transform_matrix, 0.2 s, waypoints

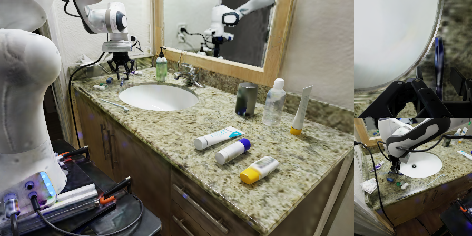R 576 423 36, 2 -2 -100, -70 71 -2, 43. Camera -98 -579 373, 66 61 -43, 68 -73 2
matrix: -0.714 -0.700 0.016 0.576 -0.701 0.713 -0.015 0.423 -0.001 -0.022 -1.000 0.036; gripper: 0.043

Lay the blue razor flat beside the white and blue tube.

matrix: -0.692 -0.722 -0.009 0.572 -0.722 0.692 -0.006 0.427 0.011 0.002 -1.000 0.049
